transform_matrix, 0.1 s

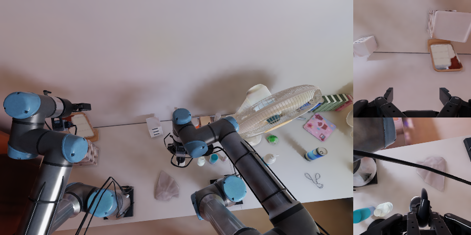R 187 -76 205, -21 3 -98, 17 99 0, 21. L 377 366 437, 49 0 -87, -2 100 -1, 88. Camera -83 -45 1099, 49 -3 -87, -10 -99 -2
right matrix: -0.963 0.171 -0.208 0.187 0.167 0.985 0.034 -0.076 0.211 -0.002 -0.978 0.205; gripper: 0.021
left matrix: -0.869 -0.019 0.494 0.377 -0.021 1.000 0.001 0.366 -0.494 -0.009 -0.870 0.437; gripper: 0.088

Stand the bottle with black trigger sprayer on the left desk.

right matrix: -0.964 0.171 -0.204 0.187 0.168 0.985 0.032 -0.062 0.207 -0.003 -0.978 0.163; gripper: 0.000
